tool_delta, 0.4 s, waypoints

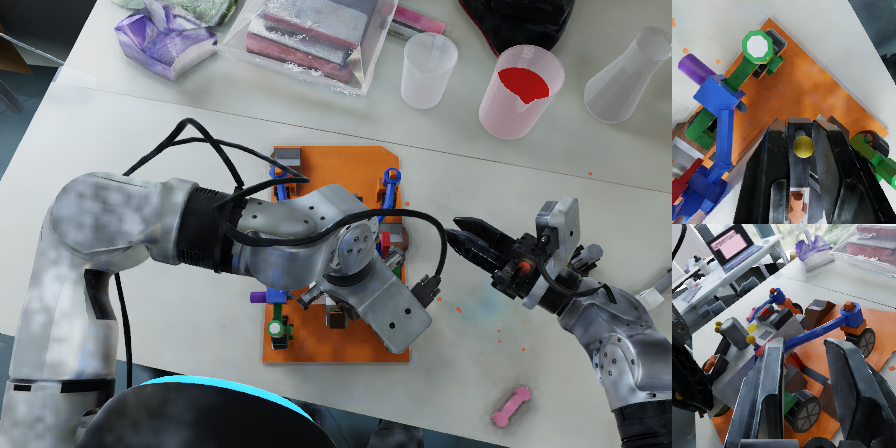R 136 520 204, -78 13 61, 60 45 66, 20. L 28 560 124, 16 97 -19, -76 0 -64, 12. Camera 682, 0 93 37, 100 0 0

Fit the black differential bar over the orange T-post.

R500500500500500500501 L499494502503500486488
